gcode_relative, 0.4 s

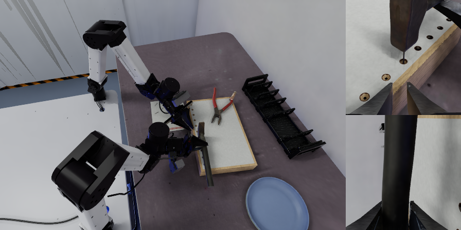R 385 -115 107, 97 -11 -19, -18 11 -98, 21. L 367 -9 62, 47 -78 -41, -85 -53 3, 12. Camera 209 -374 719, 13 55 -82, 97 -23 0

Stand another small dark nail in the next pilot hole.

T1 G91 G1 X-3.7 Y-1.0 Z-23.7 A0.5 B-0.6 C0.2 S0.0
T2 G91 G1 X0.1 Y0.0 Z0.3 A0.0 B0.1 C-0.1 S12.0
